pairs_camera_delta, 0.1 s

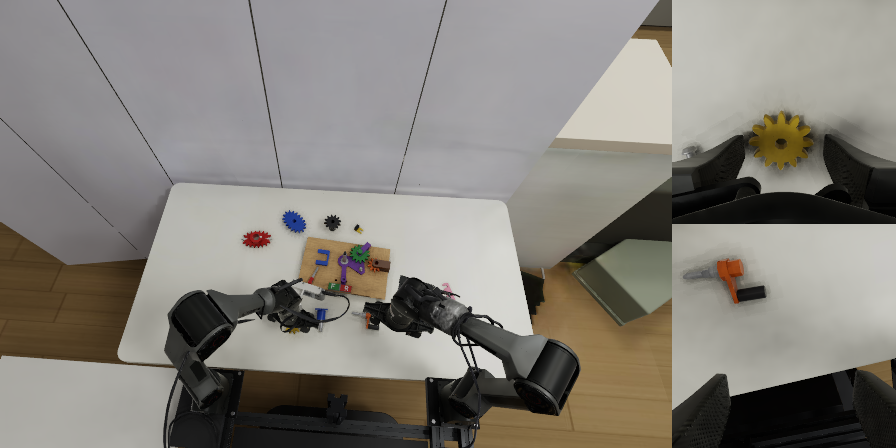R 142 249 931, -2 48 88, 95 28 -13, 69. L -124 280 1076, -2 49 87, -95 -28 14, 69. Camera 1091, 1 -49 -87

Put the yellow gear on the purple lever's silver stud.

R: position x=+0 y=+0 z=+0 grip=+1 | L: position x=+0 y=-5 z=-9 rotation rx=-0.3 ry=-0.3 rz=-0.2 grip=+1
